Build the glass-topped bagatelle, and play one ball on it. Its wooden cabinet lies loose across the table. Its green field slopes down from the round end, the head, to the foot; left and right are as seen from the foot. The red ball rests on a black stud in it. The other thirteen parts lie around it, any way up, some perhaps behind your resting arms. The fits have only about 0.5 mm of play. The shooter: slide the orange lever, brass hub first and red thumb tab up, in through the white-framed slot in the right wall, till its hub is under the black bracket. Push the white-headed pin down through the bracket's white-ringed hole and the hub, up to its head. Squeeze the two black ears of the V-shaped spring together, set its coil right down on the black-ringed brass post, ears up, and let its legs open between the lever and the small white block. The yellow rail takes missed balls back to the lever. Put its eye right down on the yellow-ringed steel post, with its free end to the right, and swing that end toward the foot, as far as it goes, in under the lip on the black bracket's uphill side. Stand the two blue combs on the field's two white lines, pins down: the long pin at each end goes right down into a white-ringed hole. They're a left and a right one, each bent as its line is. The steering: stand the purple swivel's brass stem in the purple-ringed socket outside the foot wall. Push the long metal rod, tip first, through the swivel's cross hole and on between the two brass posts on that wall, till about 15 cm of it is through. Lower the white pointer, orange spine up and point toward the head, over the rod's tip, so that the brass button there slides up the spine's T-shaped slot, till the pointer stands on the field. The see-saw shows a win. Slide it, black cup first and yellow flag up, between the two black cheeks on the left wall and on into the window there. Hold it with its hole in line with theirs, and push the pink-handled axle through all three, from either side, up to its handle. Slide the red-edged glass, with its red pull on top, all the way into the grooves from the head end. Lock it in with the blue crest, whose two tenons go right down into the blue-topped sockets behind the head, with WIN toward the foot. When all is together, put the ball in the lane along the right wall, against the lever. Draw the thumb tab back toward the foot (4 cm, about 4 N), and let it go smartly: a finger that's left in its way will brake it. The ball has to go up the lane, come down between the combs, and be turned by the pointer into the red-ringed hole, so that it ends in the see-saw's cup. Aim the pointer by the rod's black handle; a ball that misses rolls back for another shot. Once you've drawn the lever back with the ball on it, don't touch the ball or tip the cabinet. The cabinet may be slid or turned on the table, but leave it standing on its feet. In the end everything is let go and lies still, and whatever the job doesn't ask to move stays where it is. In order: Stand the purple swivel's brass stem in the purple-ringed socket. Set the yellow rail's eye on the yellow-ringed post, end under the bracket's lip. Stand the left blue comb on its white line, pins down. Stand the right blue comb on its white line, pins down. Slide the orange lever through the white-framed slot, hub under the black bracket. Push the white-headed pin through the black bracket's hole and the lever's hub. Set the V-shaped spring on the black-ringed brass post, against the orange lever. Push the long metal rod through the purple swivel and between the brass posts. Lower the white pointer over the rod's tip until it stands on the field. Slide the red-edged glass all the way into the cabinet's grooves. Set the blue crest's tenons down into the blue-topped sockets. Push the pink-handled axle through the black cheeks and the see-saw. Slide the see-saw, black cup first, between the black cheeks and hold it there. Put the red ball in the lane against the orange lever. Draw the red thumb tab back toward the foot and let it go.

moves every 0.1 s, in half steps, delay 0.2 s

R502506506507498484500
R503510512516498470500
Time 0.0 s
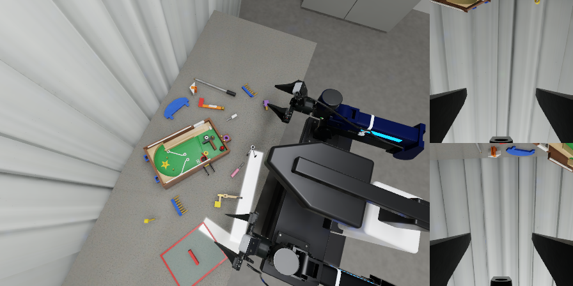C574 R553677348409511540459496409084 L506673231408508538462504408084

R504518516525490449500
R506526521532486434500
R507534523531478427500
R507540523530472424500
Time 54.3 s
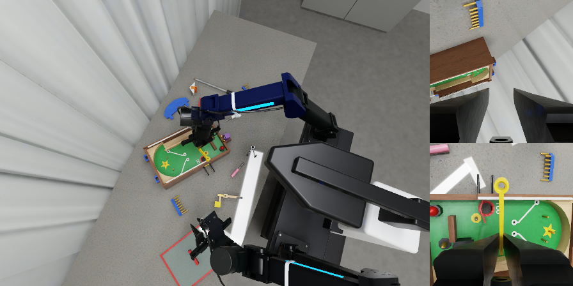C574 R483711306480594473418469452005 L483688232428555542432454443029

R493554552540504499496 L499502486498492494500
R492546529522502500496 L495496493
R494530513511502500496 L495494498
R499518509506500500496 L494494500
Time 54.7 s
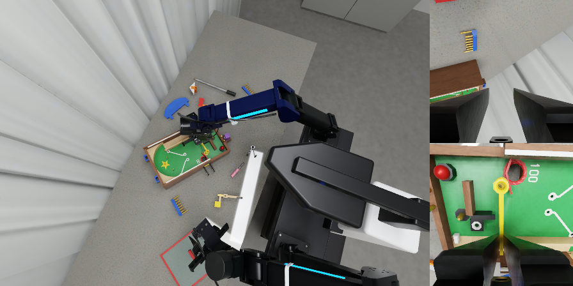C574 R483722318482598505416488448005 L483690225429564529435457438029

R499508509506500500496 L496494500
R500504506 L496492500
R500504506 L496492500
R500502506 L496492500
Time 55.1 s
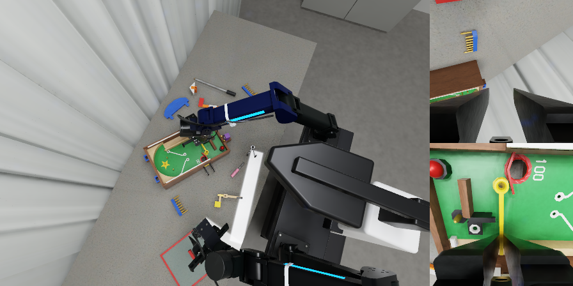C574 R482726318482598507416489448005 L483690225429564529435457438029

R501500508 L495494498
R501500508 L495494498
R501500508 L494492500
R501500508 L494492502
R501500508 L496494500
R501500508 L496494500
R500500506 L496494500
R500500504 L496494500
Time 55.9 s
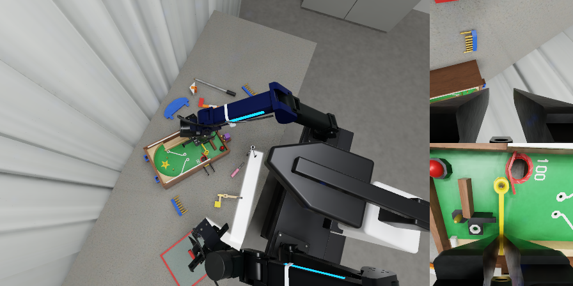C574 R482726318483598508416489448005 L482690225429564529435457438029

R500500504 L496494500
R500500504 L496494500
R500500504 L496494500
R501500504 L496494500
R502502506 L496494500
R502502506 L497496499
R500500504
R500500504
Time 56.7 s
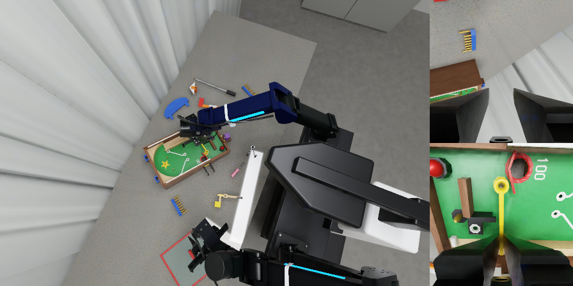C574 R482726318482598508416489448005 L482690225429564529435456437029

R500500504
R500500504
R500500504
R502502506
R502502506
R500502506
R499502507503500497497
R499508507
R503514507
R503516507
R499518507
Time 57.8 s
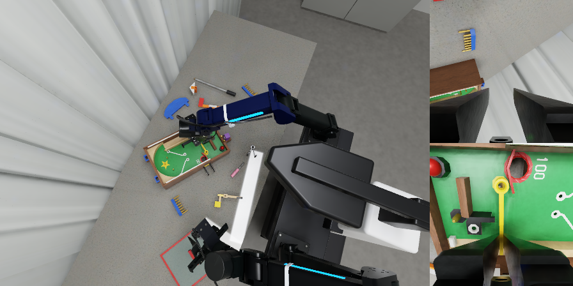C574 R482726318483598508416490447005 L482689225429564529436456437029

R499520507
R499520507
R499526507
R500500500500500500496
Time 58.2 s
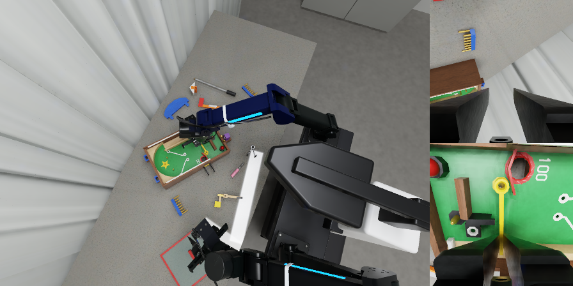C574 R482728318483598508416490447005 L482689225429564529436456437029

R500500500
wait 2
R503490501
R503480503
R505482507
R504490509504502499496
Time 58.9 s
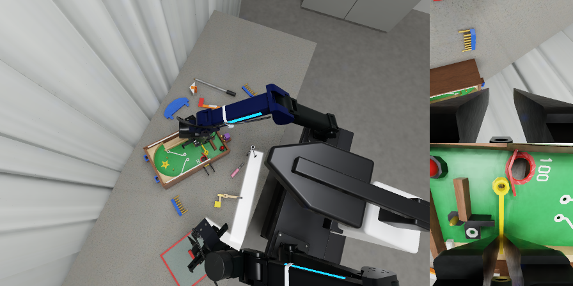C574 R482728318484598508416490447005 L482689225429564529436456437029

R501496508
R501498508
R500500506
R502502506
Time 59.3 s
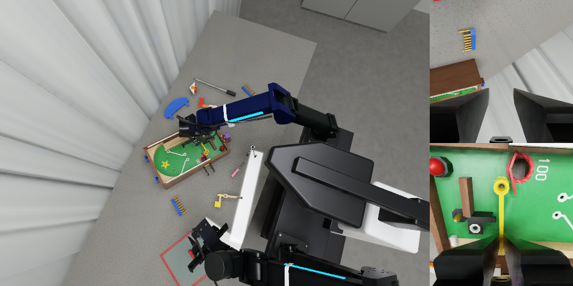C574 R482726318484598508416491446005 L482689225429564529436456437029

R500502506
R500502506
R500502506
R500500506
R500500506
R500500506
R500500506
R500500506
R502500506
R501500504
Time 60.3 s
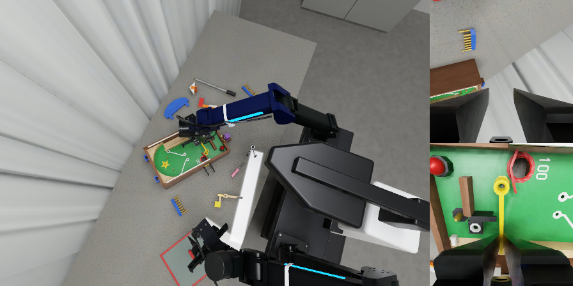C574 R482726319484598509416491447005 L482689225429564529436456437029

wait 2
R499502503505502502496
R500504504510504504496
R498508501509502505496
R494508496
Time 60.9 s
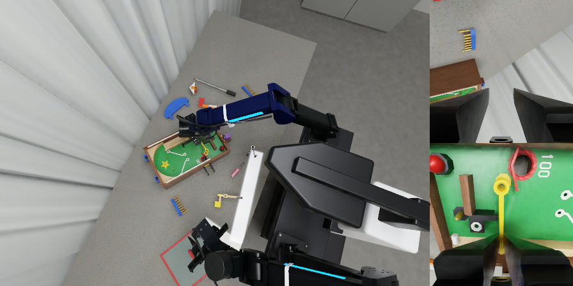C574 R482727320484598511415492447005 L482689225429564529436456437029

R495510498
R497514499
R499518498
R497518499
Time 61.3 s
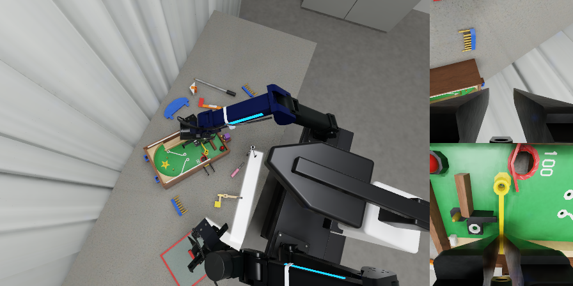C574 R482728319482597514415492447005 L482689225429564529436456437029

R499518498
R500518500
R500518500
R500518500
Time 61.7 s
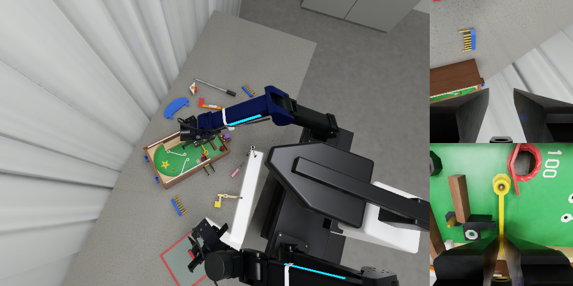C574 R481731319482597514415491448005 L482689225429564529436456437029

R500520500
R499526498
R500500500
hold
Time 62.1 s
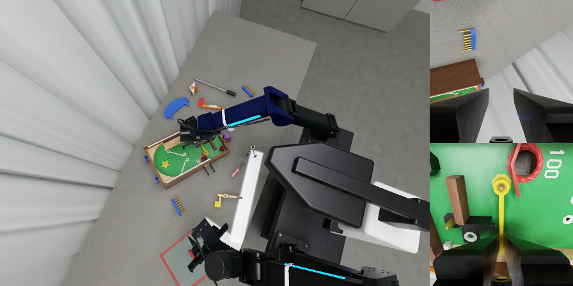C574 R481732319482597514415492448005 L482689225429564529436456437029

R502504499
R502504499
R502504499500500500514
R500504500500500500506
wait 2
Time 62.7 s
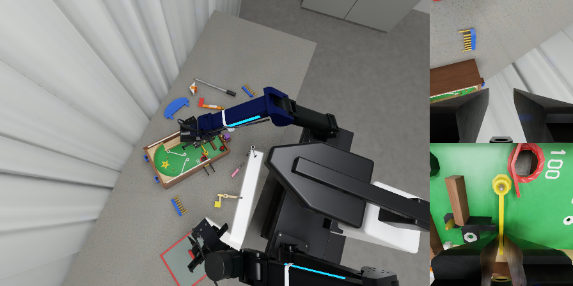C574 R481732319482597515415492448010 L482689225429564529436456437029

hold
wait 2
R503500503497508499500
R509500505497518499500
R516500507497526497500
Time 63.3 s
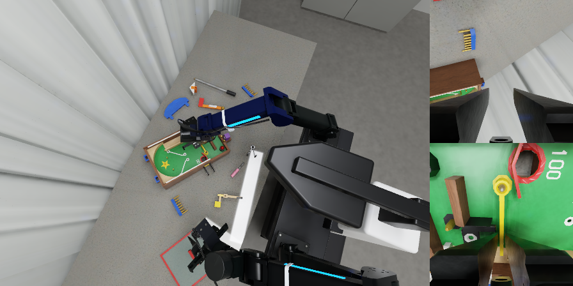C574 R481732319482597515415492448010 L482689225429564529436456437029

R518500508497528497500
R521500509497530497500
R520500512497530499500
R514498507499520498500
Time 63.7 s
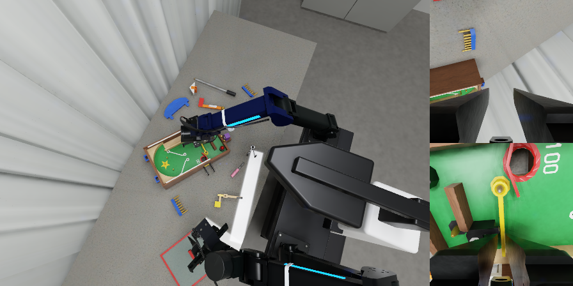C574 R483733320485598515408492461010 L482689225429564529436456437029

R512500504499514498500
R513500506499514496500
R513500506500510496500
R515500505500506496500
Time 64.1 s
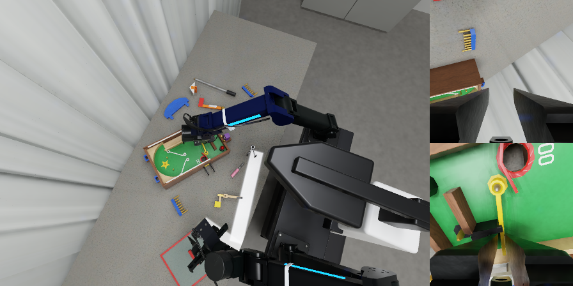C574 R484733321486598516404490473010 L482689225429564529436456437029

R508500503502492495500
R501500502505480496500
R501500502503480497500
R501500502503490497500
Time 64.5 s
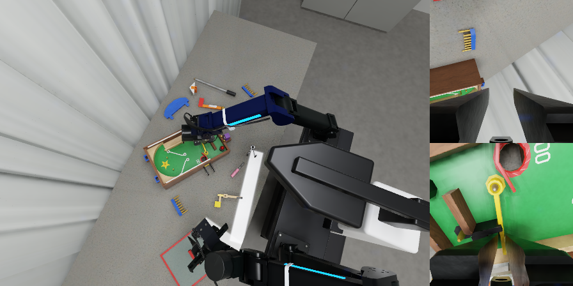C574 R484732321486598516404491474010 L482689225429564529436456437029

hold
hold
R504500500
hold
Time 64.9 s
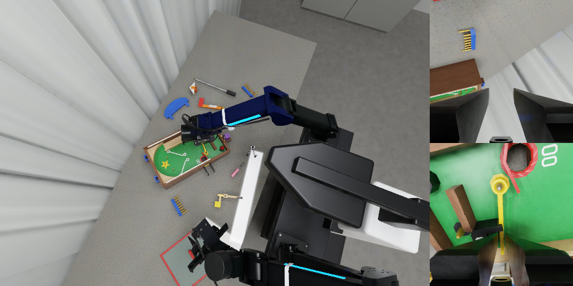C574 R484732321486598516405492468010 L482689225429564529436456437029

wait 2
R504486499 L490514506501502493500
R507474495 L479526513503504486500
R509450496499498503500 L466550522506508476507
R511432500 L458566530508508471507
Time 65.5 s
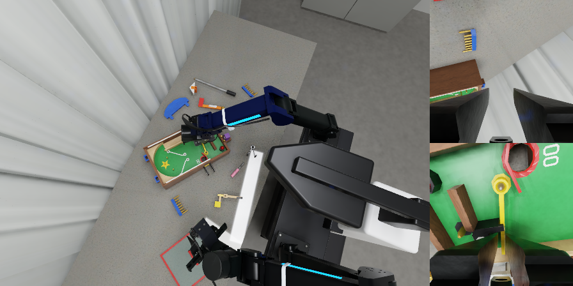C574 R485732321487598516405493468010 L480691225431565530434458437029

R519420527494500511505 L459584538508510467512
R528416554490502519505 L461592542509510468509
R537410582490504528506 L468602543509510468509
R543410593490502534500 L472608543509510468505
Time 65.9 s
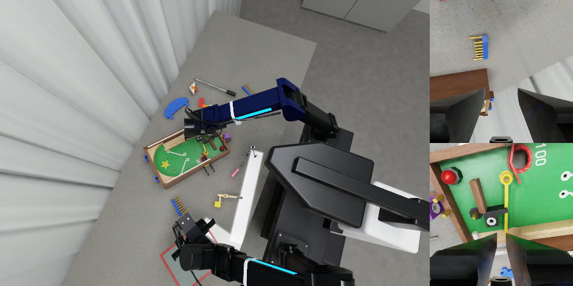C574 R488718324483597515406488468013 L471704231446576536424474440042

R559418588493500537506 L480602542509510473500
R566424586497500540505 L489594537508508477500
R579434578503498540507 L494570528505504485500
R586440576508500542505 L497552520501502493500
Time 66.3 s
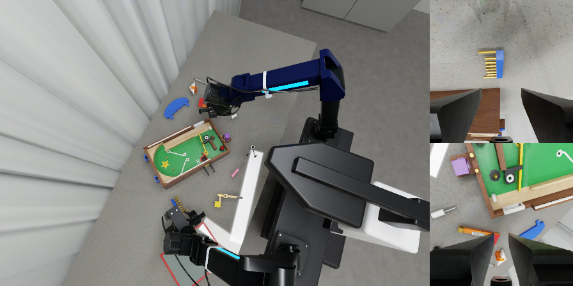C574 R500702342464593511409468473020 L465724238463582543418492444048

R597454565514500542506 L499530513
R604460560519500542500 L502520506
R599472549524500540500 L503510501
R594480540527500536500 L504508500
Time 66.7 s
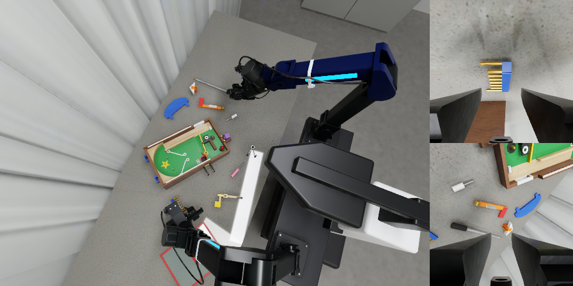C574 R521693356444581518418449473028 L464732242467583545417496445048

R556484523521498526500 L506508500
R526484511514496518500 L509510501
R503484503507496512500 L509510501
R496488500504496509500 L509510501
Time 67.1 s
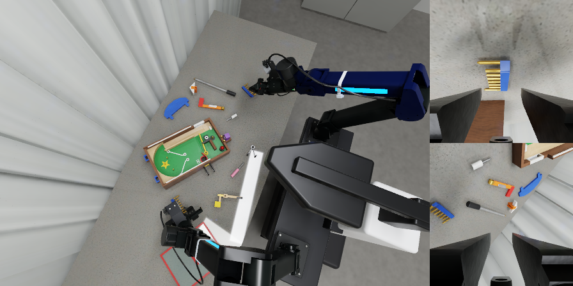C574 R538692363433568530426440468029 L463732242466583545417496445048

R493488499503496507500 L508510499
R493488499502496506500 L508510499
R496488500502498506500 L508510499
R496488500502498506500 L508510499
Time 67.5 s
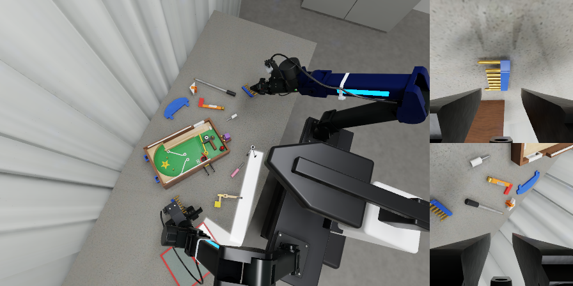C574 R539691363431566530428439467029 L463732242466583545417496445048

R495488498502498506500 L508510499
R495490498502496506500 L506508500
R495490498502496506500 L506504500
R495490498502496506500 L504502500
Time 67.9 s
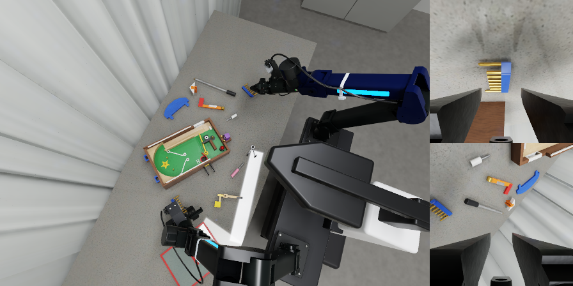C574 R539691363431565530428439467029 L463733242467583545417496445048

R495490498 L504502500
R493490499 L504502499
R496492500 L504502499
R496492500 L504502499
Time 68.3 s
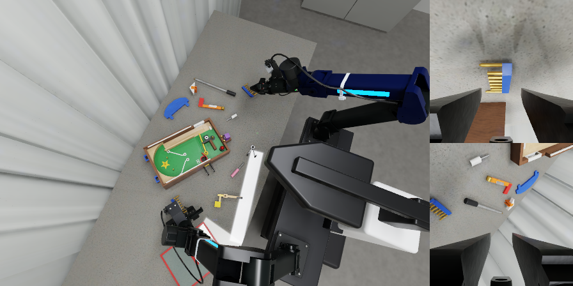C574 R539691363430565530428439466029 L464733242467583545417496445048

R496492500 L504502499
R497494499 L504502499
R497494499 L504502499
R496492500
R495494498
R497494497
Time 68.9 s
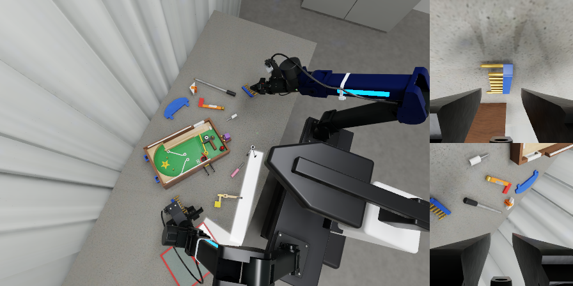C574 R539691364430565530429439466029 L464733242467583545417497445048

R497492497
R495492498
R495494498
R497494497
R497494497
R495494498 L494510507
R495494498 L492518512
R495494498 L489522515
R497494497 L488516513
R495494498 L487512510
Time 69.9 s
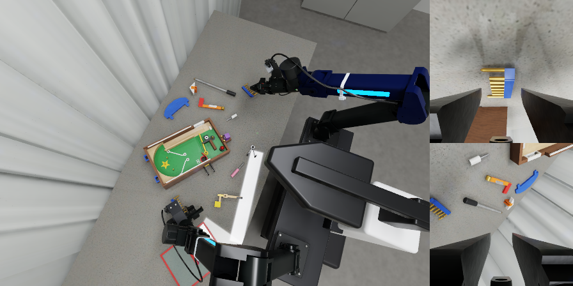C574 R539691364430565530429439466029 L464736243468584544416497445048

R497494497 L488512509
R497494499 L491512510
R497496499 L492508507
R497496499 L492506507
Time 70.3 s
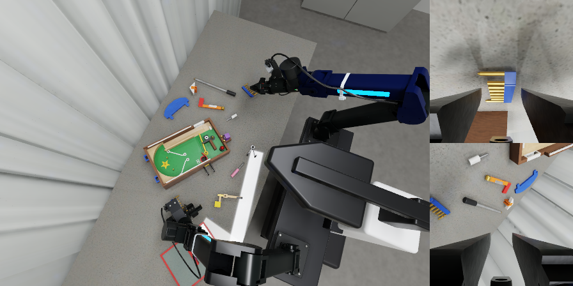C574 R538690364430564530429439466029 L463739244468584544417497445048

R497496499 L492508507
R497496499 L493506505
R497496499 L495502504
R497496499 L494500502
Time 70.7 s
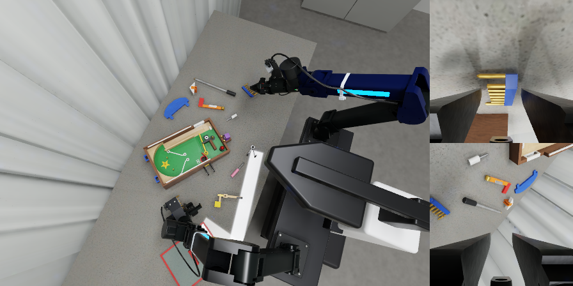C574 R538690363430564530429438466029 L462740245468584544417497445048

R497496499 L494500502
R497496499 L494500502
L494500502
L496500501
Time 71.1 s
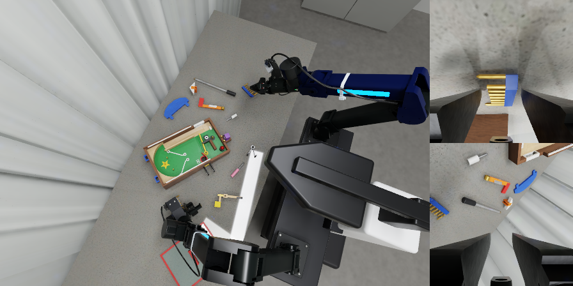C574 R538690363429564530430438465029 L462740246468584544417497445048

L496500501
L496500501
hold
L496500501
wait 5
L501500502502502499460
L501500502502502499460
L501500502502502499468
L503500501500502500470
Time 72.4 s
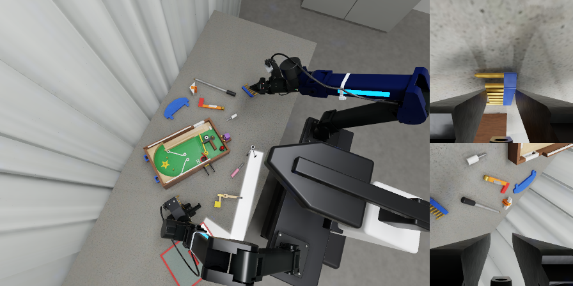C574 R538690363429564530430438465029 L461740246467583544417497445032

L503500501500502500470
L502500499500502500470
L502496499
L502492499
L502494499
L503494501
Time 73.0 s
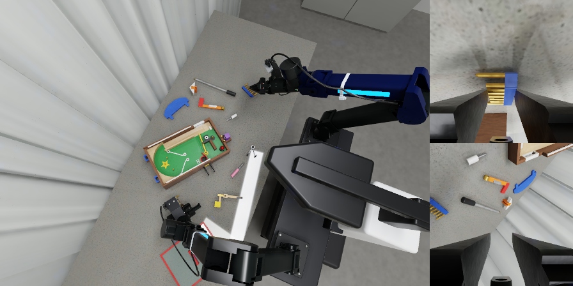C574 R538690363429564530430438465029 L461740246468583545416497445031

L500494500
L500494500
L500494500
L500494500
L500494500
L500496500
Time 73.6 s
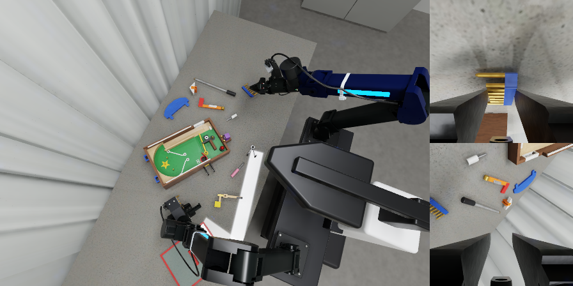C574 R538690363429564530430438465029 L461740246468584544416497445031

hold
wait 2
R476498482499486507500 L503484501
R450494462498470516500 L503470501
R424488429496446527500 L509450512503504503490
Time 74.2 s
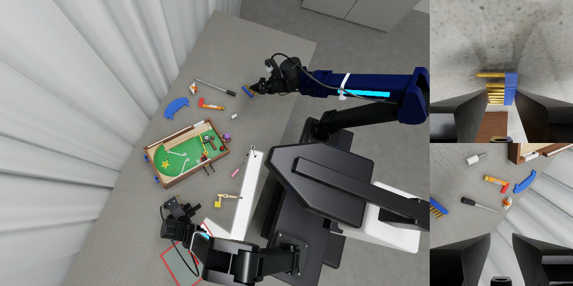C574 R537690363428563529431438464029 L461739246468584545416497446031

R412484408499432535500 L519442520507508506490
R417482389501424540494 L544432551514522518490
R429480382502422542494 L565428575520534529490
R450478374503422544494 L575422597527544535490
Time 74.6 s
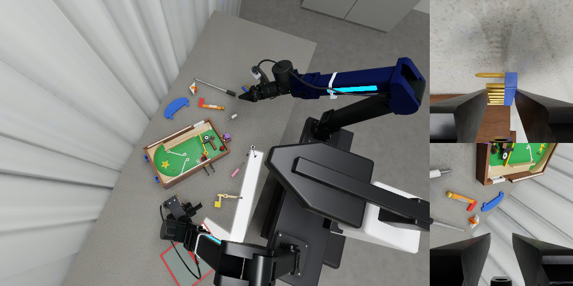C574 R523688349413550500458427446028 L464729248466581548414495449031

R466478371503422544500 L572416600529546540490
R485478375504426543500 L572414600532546541490
R495484379504430542500 L574414600532548541490
R491490407504452531500 L577414601533548541490
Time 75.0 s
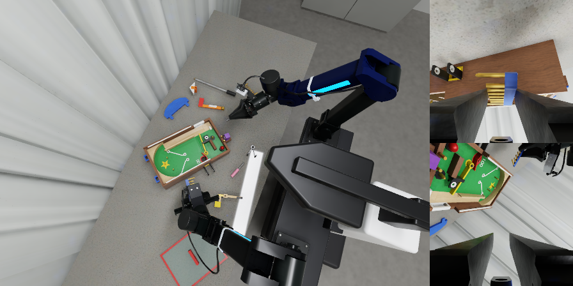C574 R515685325414526455508422438021 L479715265468564569406483472031

R486496432501472519500 L579414600533548539490
R486498465501490508500 L573418591531544535490
R491500482 L570422584529542534490
R494502496 L546448555520528524490
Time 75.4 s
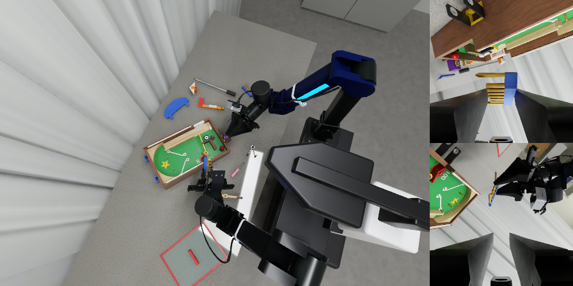C574 R512684309427513433539427443021 L495700284481541589407463497031

R497504499 L525468531512516515490
R500504500 L504488511505504507490
R500506500 L500494506
R500506500 L499496503
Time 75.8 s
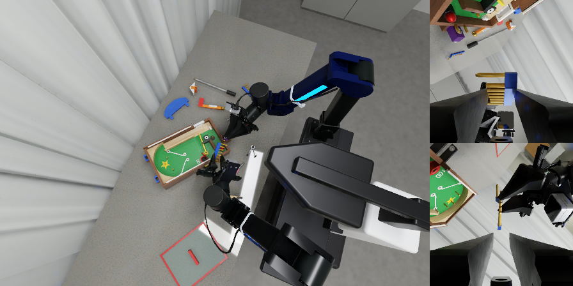C574 R511684307427513432540428443021 L503691294492529595413451508031

R500504500 L499498503
L496498501
L496498501
L496498501
L496498501
L496498501
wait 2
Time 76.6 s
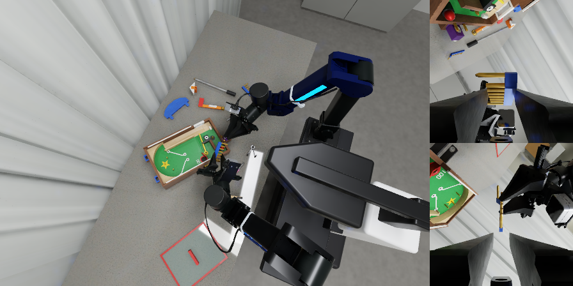C574 R511684307427513432539428443021 L504691294492528596414450508031

hold
hold
R491504488
R480506478497500499500
